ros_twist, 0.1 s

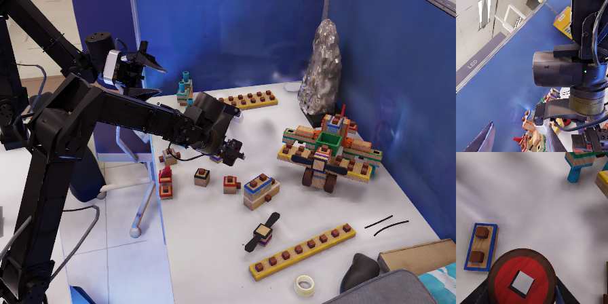R 491 -60 76, 62 34 -71, 49 -87 1, 51. L 365 35 255, 55 -82 15, -45 -45 -77, 45. Camera 161 -819 740, 31 71 -63, 92 -40 0

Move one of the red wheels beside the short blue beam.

right_twist: {linear: {x: 0.102, y: 0.101, z: 0.001}, angular: {x: 0.00, y: 0.01, z: 0.10}}
right_gripper: {position: 0.010}
left_twist: {linear: {x: 0.000, y: 0.000, z: 0.000}, angular: {x: 0.00, y: 0.00, z: 0.00}}
left_gripper: {position: 0.045}
